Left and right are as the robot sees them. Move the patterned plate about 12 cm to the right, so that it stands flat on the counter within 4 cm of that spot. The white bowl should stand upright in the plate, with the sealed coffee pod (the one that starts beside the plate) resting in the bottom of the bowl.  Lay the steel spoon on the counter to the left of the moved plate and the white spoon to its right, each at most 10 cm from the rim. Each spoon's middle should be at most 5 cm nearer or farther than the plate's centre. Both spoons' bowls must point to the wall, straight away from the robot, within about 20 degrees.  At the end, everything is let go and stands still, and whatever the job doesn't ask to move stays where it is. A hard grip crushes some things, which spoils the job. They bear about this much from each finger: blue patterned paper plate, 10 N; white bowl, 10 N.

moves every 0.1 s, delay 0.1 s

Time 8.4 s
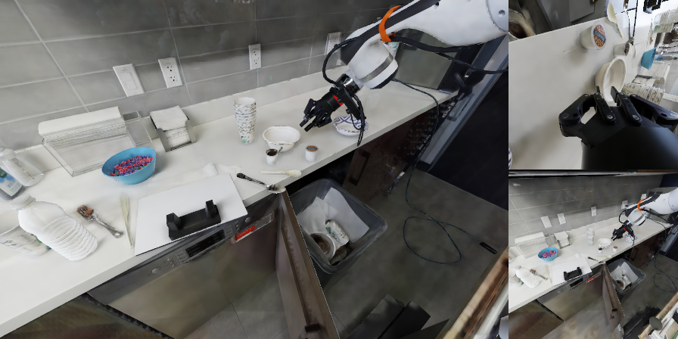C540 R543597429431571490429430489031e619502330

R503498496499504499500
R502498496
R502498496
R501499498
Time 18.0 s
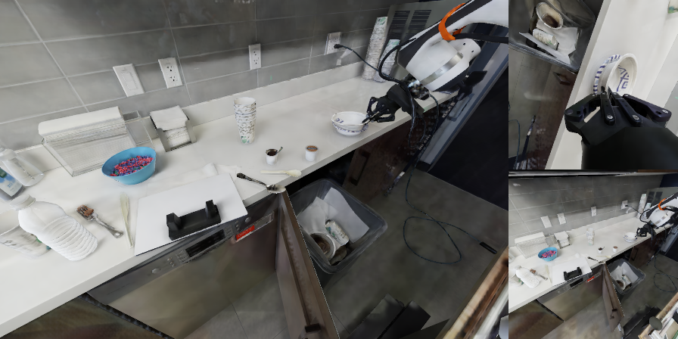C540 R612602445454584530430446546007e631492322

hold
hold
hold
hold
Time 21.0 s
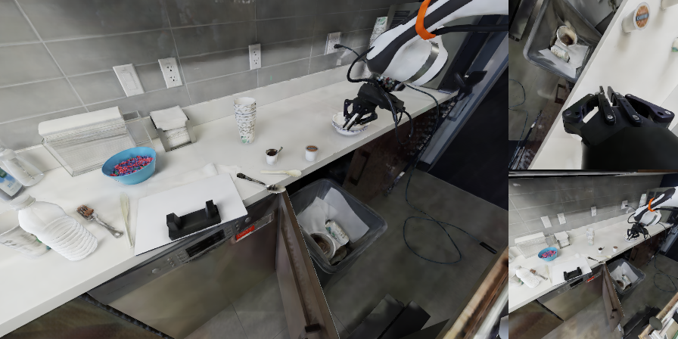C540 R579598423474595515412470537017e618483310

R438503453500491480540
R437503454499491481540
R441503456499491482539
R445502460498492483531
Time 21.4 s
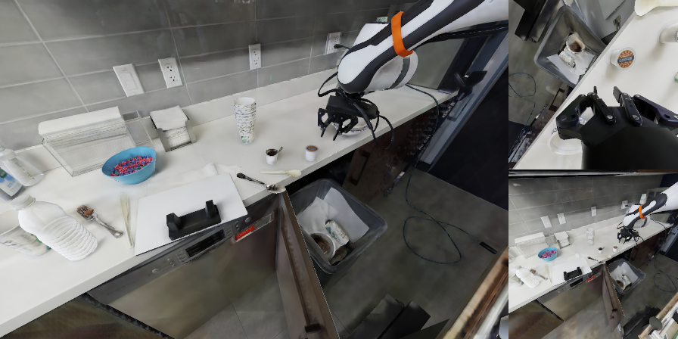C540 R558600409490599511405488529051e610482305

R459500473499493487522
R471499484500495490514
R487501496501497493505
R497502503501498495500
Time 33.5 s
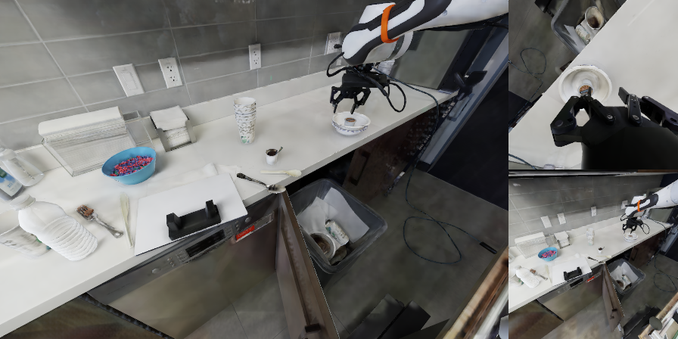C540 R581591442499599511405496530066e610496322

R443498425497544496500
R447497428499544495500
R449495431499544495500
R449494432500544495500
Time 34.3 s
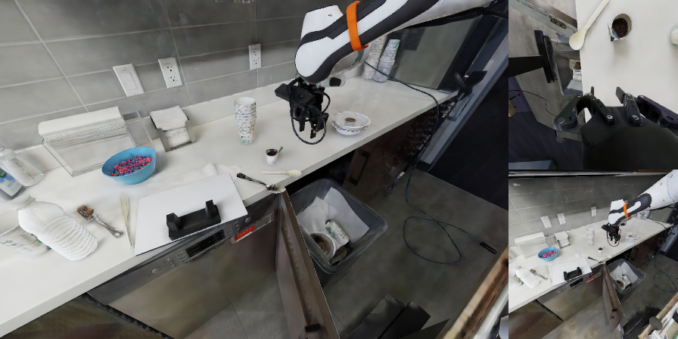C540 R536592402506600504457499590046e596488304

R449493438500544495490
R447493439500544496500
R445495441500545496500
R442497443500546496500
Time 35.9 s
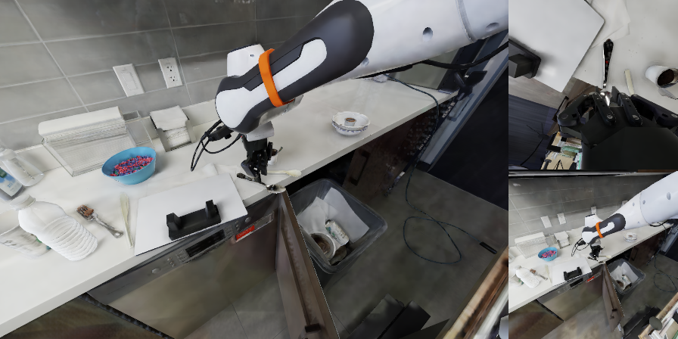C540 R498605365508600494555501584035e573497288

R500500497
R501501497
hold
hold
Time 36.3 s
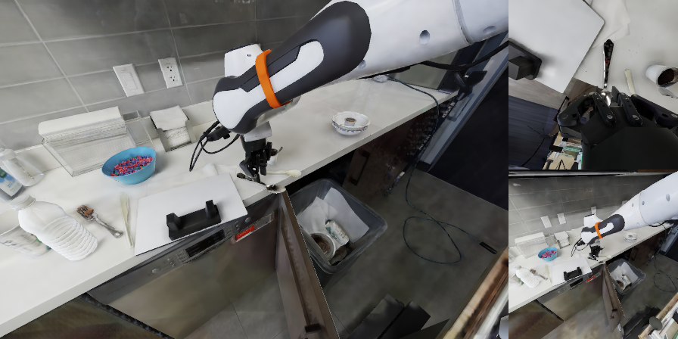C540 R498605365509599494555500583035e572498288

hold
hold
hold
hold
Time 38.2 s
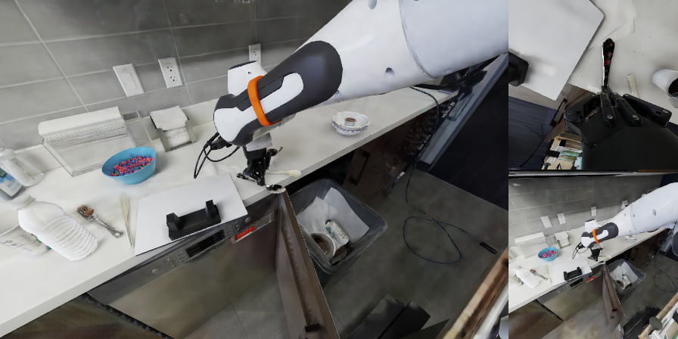C540 R498613366509599494555500584008e568503287

R501502500500500500492
R501502500500500500492
R501502500
R501502500
R501502500
R501502500
R501491500
R501480500
R501471500
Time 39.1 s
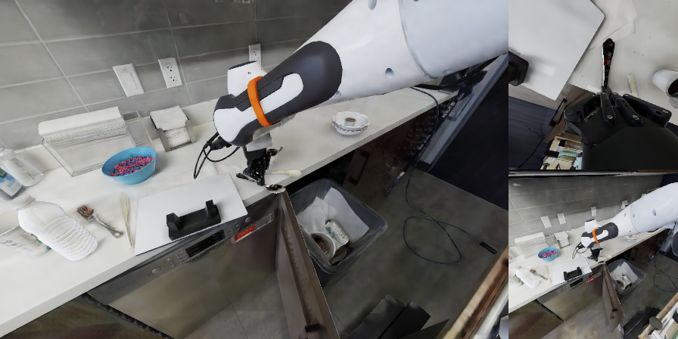C540 R498613367509599494554500584007e568502287

R501463499e503490488
R500466496e503491488
R500472493
R500481491
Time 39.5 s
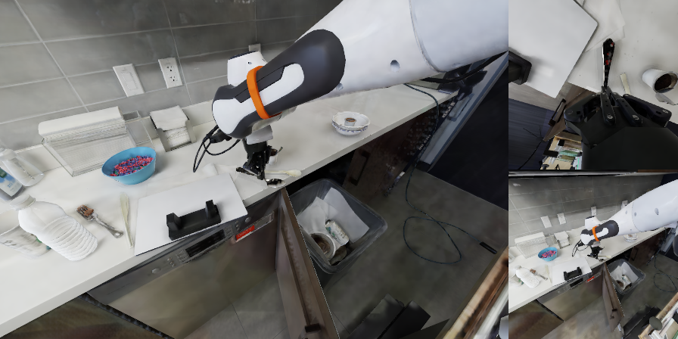C540 R498607369508600497554498584007e568502285

R502486491497500499492
R503487492497500499492
R503488493497500499492
R501488494
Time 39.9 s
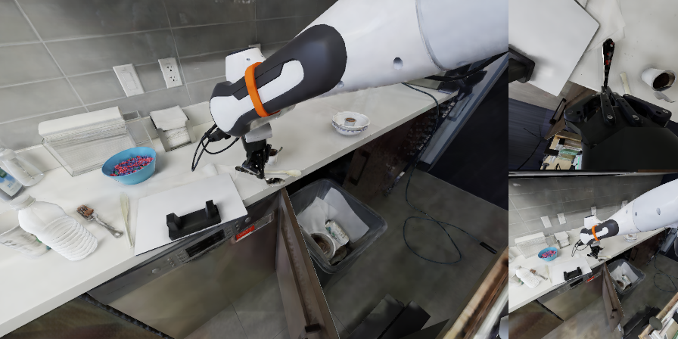C540 R498606368509599496554498584007e568501284

R500490495
R500493497
R501497499
hold
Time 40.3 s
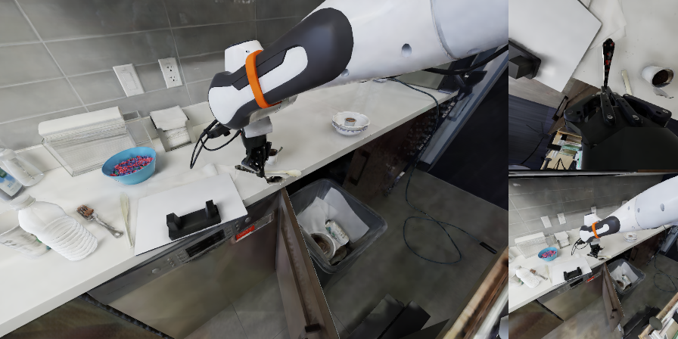C540 R498603366509599494554500584007e569500284

R501502501
R501503501
R501503501
R501503501
R501503501
R501503501
R501503501
R501502501
R500502501
hold
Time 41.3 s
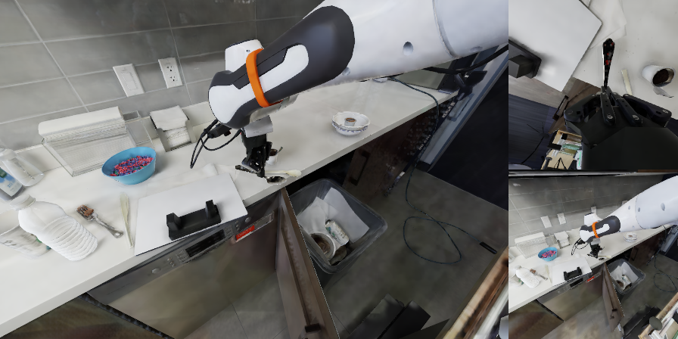C540 R498603366509599494554500584007e569500284

hold
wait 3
R507492510500491501492
R516485518500481501492
R527475529500470501492
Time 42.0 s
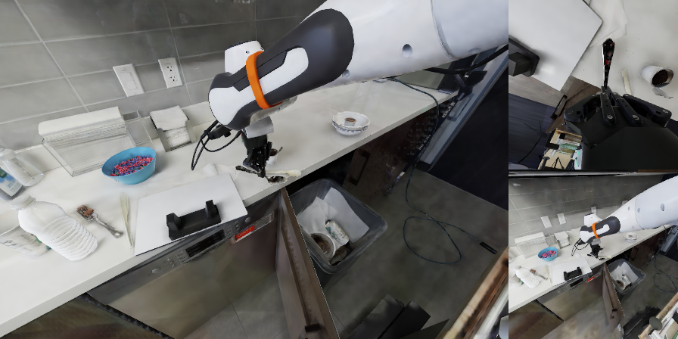C540 R500603368511599495548499588007e569500285

R534466534499462502492
R538462537498458502492
R541462535498455502492
R542468533497454502492
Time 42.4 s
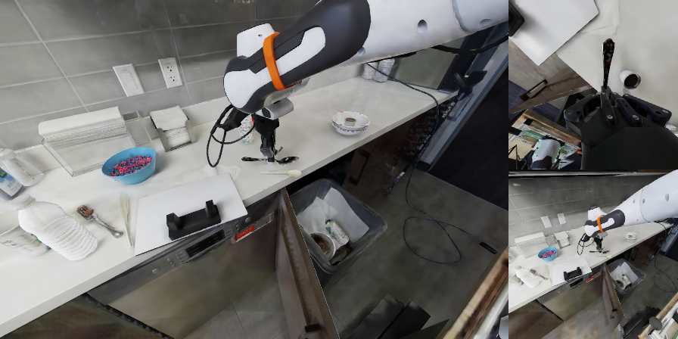C540 R510594381513599501510498600007e574496289

R543475531497454502492
R543483531497454502492
R544488533498453502492
R545493534498453502492
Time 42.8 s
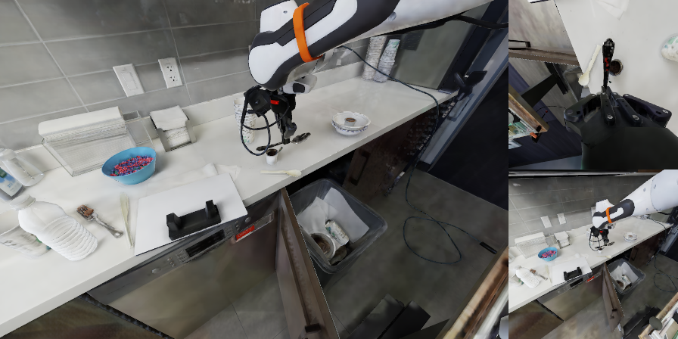C540 R523588394512599505463500593007e580492293

R546496535498453501492
R546498535498453501492
R545499535499453501492
R544503535499453502492
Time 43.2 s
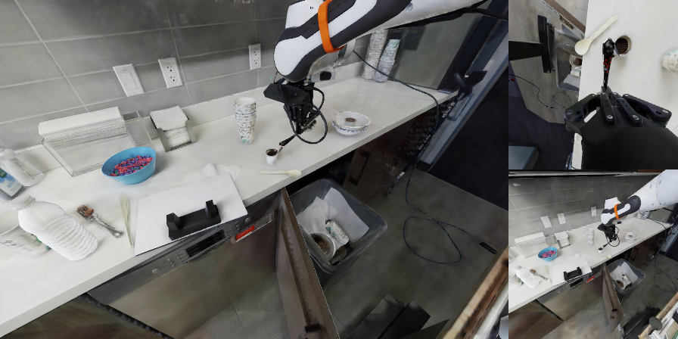C540 R537588407509599509425501566007e586491299

R543506534499453501492
R542513533499453501492
R540518532499453501492
R537526532499453501492
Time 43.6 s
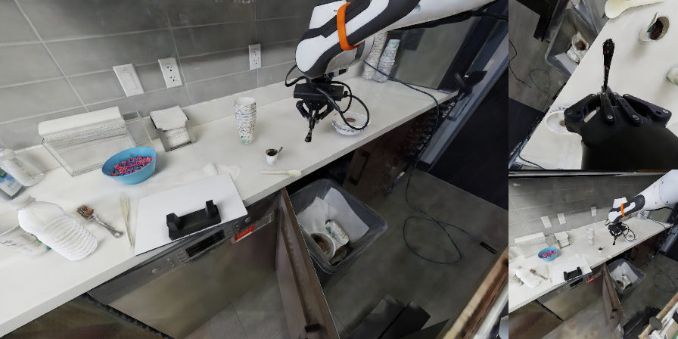C540 R551590419504599511403502524007e592491306

R534533532499453502492
R532540533499454502492
R531545535499454502492
R525543532499459502492
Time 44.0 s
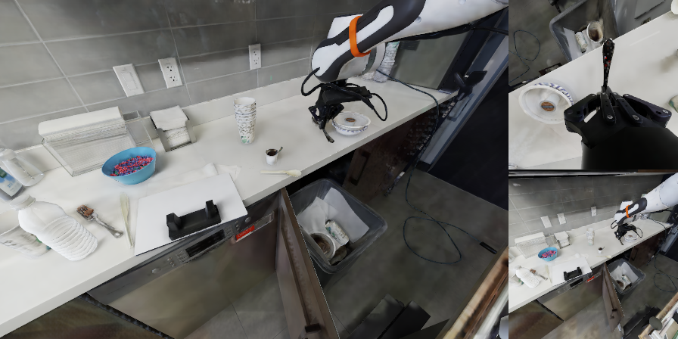C540 R563599428500599511403502476007e596494313

R518539530499465502492
R508533523499477502492
R500528516500487502492
R494519511500494503492
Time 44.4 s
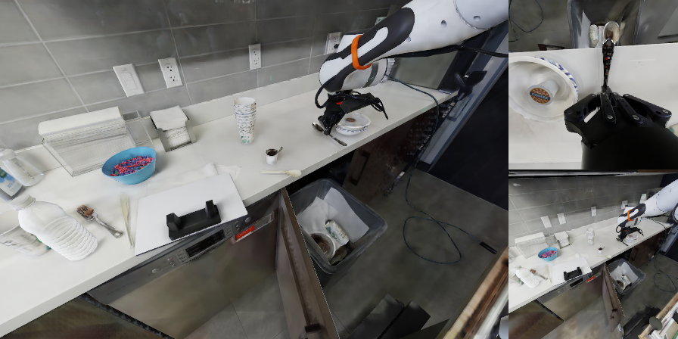C540 R570610434497600509414502449007e599499320

R492512507500498503492
R493506506
R495503506
R496503505
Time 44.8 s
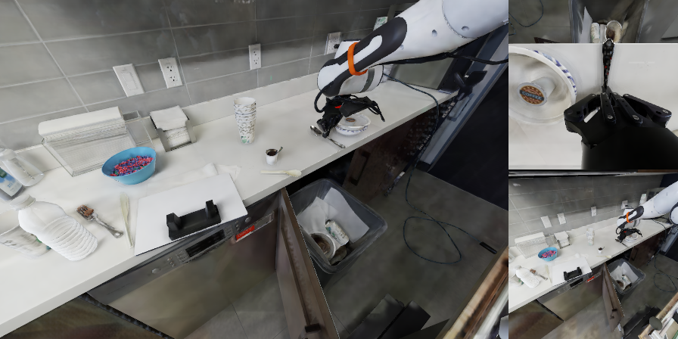C540 R569612435497600509415502447007e599502322

R497504505
R498505504
R500504503
R500503502
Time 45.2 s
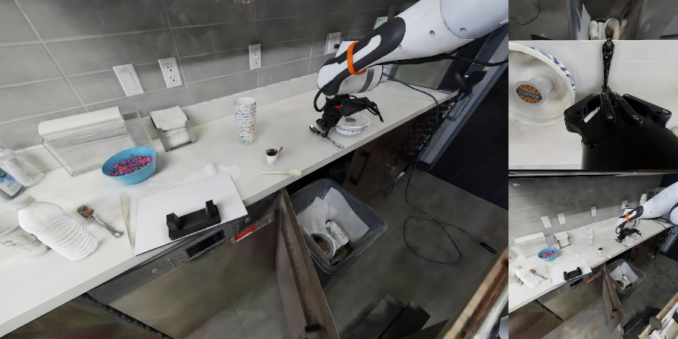C540 R568612436494599509415500448007e599502323

hold
hold
hold
R501500498
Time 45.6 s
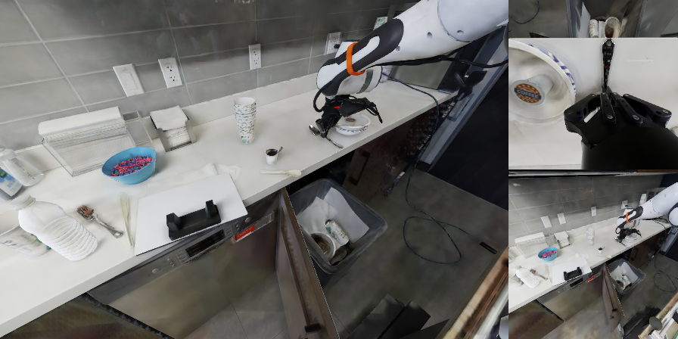C540 R568613436494599509415499448007e598503323

R501500498
R501500498
R501500498
R501500498
R501500498
R501500498
R501500498500500499518
R501500498500500499518
R501500498500500499518
R501500498500500499510
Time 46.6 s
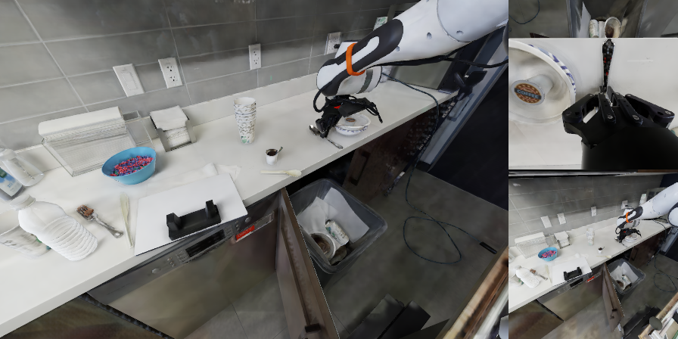C540 R568613436494599509415500448024e598503323

hold
hold
hold
hold
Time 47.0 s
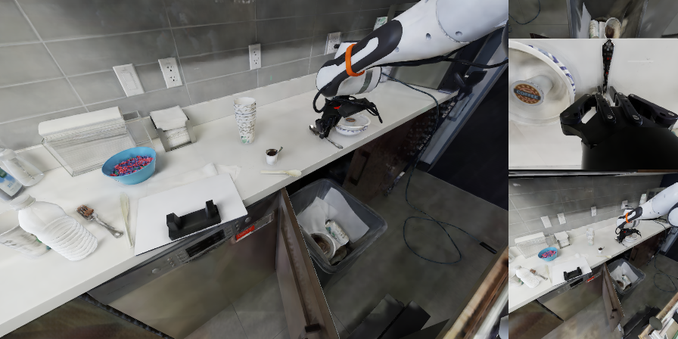C540 R568613436495599509415500447026e598502322

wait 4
R499484498
R498470497
R492461490499513501500
R486458481498527501500
R478467471497538502500
R472479464497543502500
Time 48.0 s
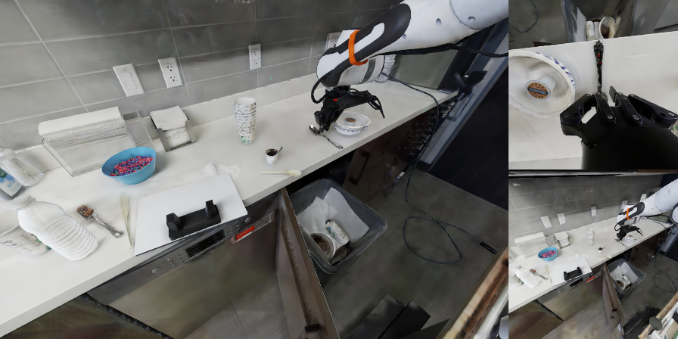C540 R565602434495599510406499465026e597499318

R469491458496545502500
R469498457496546502500
R470500457496547502500
R470499459497547502500
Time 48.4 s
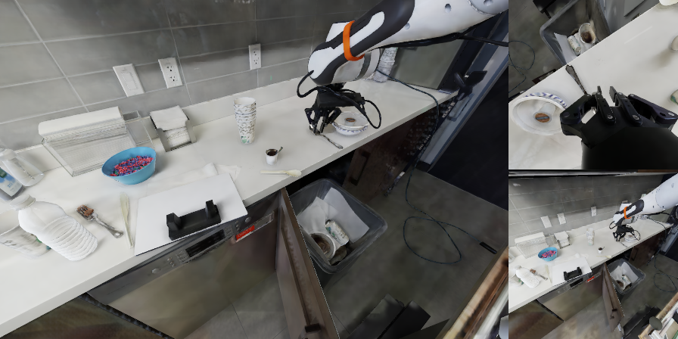C540 R554600423498600508400497509026e593494311

R470497460497547503500
R469496460498547503500
R468497460498547504505
R467497460498547504505
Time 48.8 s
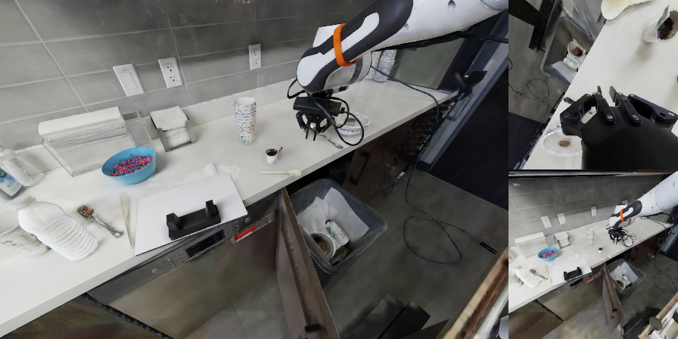C540 R545600411501600507415497553026e589492304

R467499461497548505500
R466500462497548505500e496492482
R466502462497548505500
R466503462497548505500
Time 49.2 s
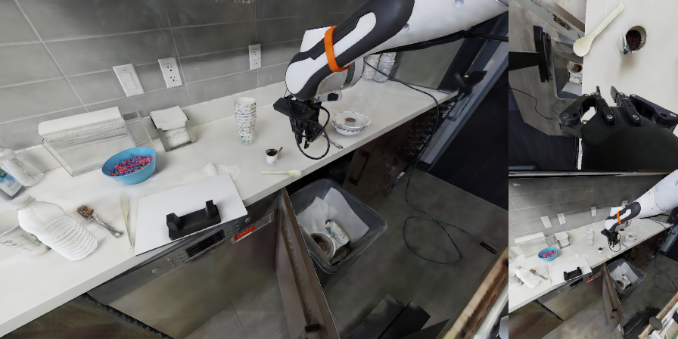C540 R536601400501600504448497585031e585490298

R466504462498547505500
R465505462498547505500
R465507463498547505500
R465509464498548505500
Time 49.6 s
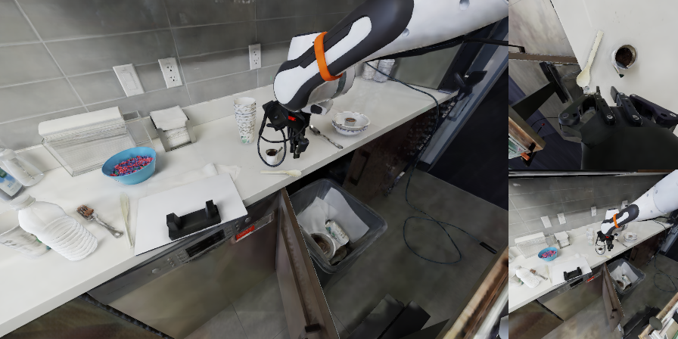C540 R526604388501600502492498600031e583490293

R469508471499542505500
R474508478499535504500
R482506489500523504500
R489504498500514503500
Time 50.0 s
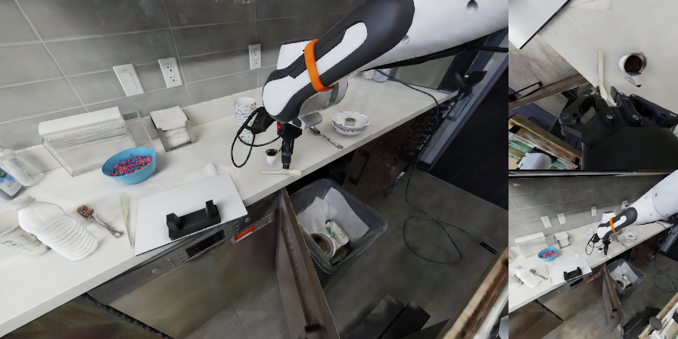C540 R519606379499600500527500596031e581490288

R493502503501508503500
R494501505501505502500
R494501505501504502500
R492501504501503503500
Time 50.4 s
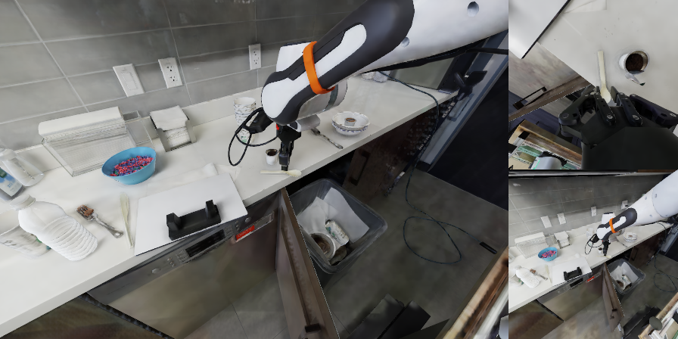C540 R519606379499600500532500595031e580490288

R493502503
R495502502
R497501501
R498501501
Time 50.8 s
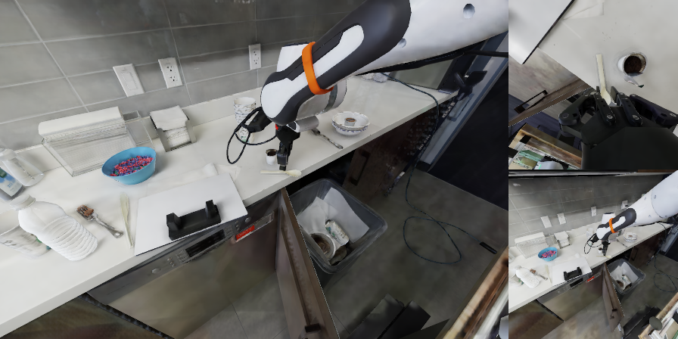C540 R518606380497600501534500594031e580490288

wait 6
R499507501
R499515500
R499522500
R499526500500498499500
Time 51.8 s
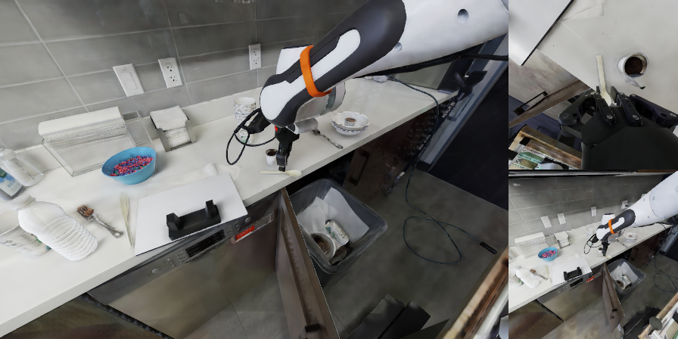C540 R517608380497600501535500594031e579491288

R499521500
R499513500
R499506501
R498501501499498502500
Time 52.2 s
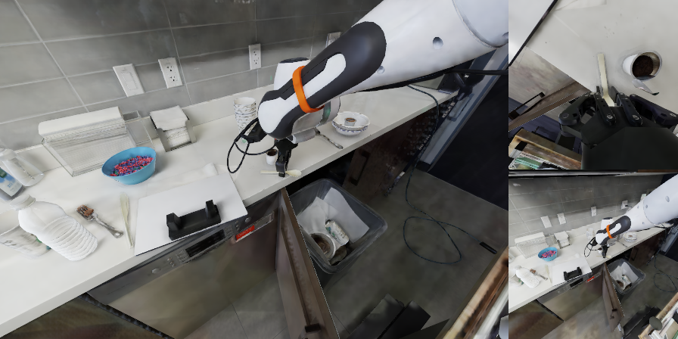C540 R518614379499600502535499594031e576494288

R498499501499498502500
R499499501499497502500
R499500500499497501469
R500500499499498501469
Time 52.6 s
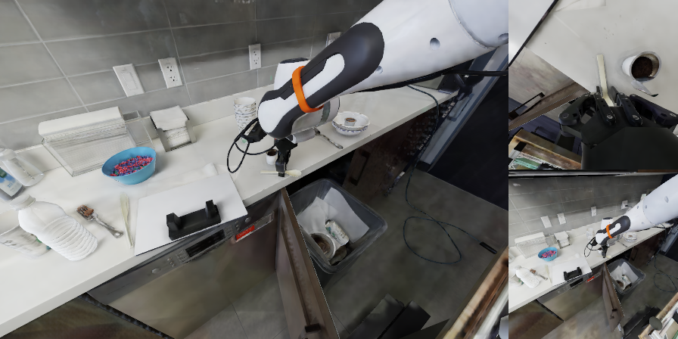C540 R517614380498600502534499594028e576494289

R500499498499499501471
R500499498499500500480
R500499497500500500488
R500499497500500500488
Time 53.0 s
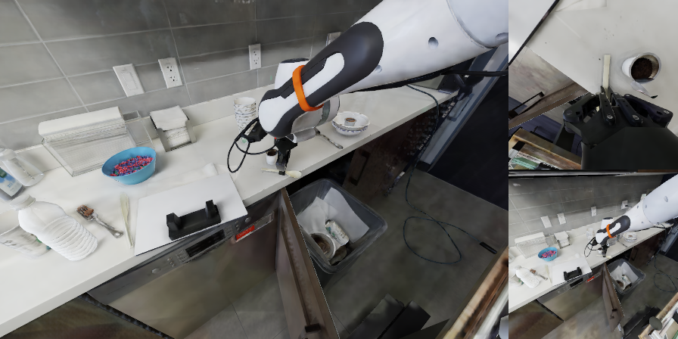C540 R517614380497600501533500594011e576494289

R500499497500500500488
R501499498
R501499498
R502499499
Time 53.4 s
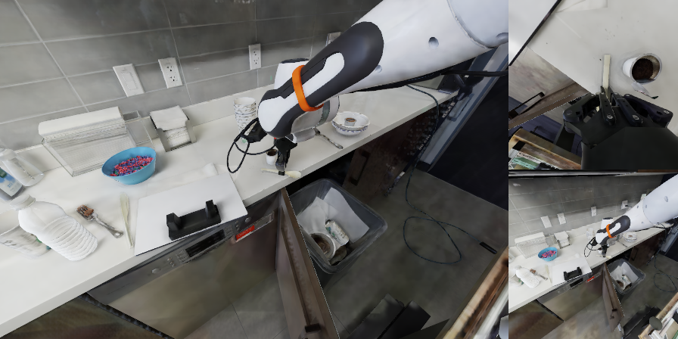C540 R517614380497600501533500595011e577494289

R502499499
R502488499
R502477499
R502469498
R505465498
R507474497
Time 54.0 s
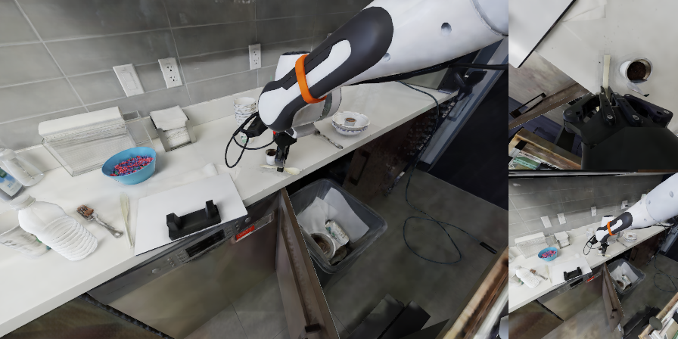C540 R515608380494600502532500595011e579492289

R508485497499501497490
R508495498499501496490
R509500498500501495490
R509502499500501495490
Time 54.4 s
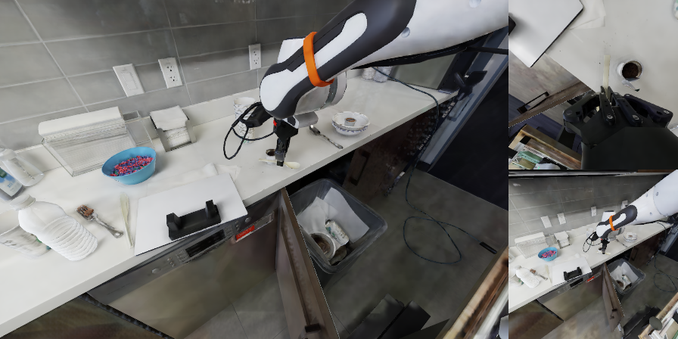C540 R515603380493600501532502595011e581489288

R508501499500502495490
R507501500500502496490
R504501500500502497490
R502501501
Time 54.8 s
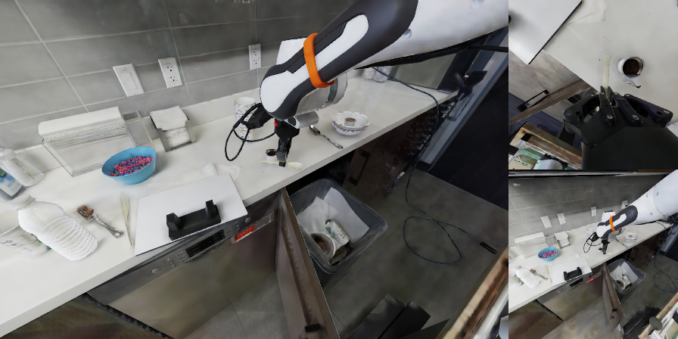C540 R517603379496600500533501595011e581489288

hold
R499501502
R499501502
R499501502
